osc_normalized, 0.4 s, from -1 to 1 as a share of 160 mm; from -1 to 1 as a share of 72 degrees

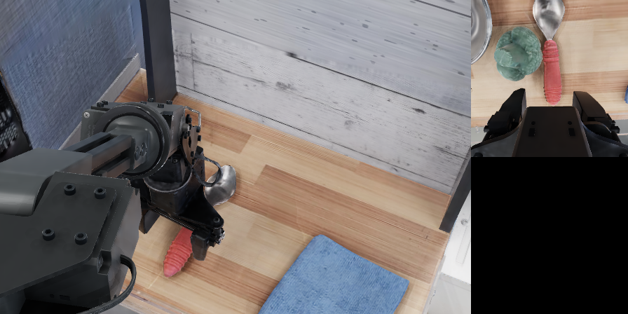R 281 89 44, 0 0 -100, -5 -100 0, 50. Camera 0 -115 626, 53 26 -81, 44 -90 0

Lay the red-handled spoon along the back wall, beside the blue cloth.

[0.006, -0.012, -0.169, -0.005, -0.016, 0.004, -0.61]
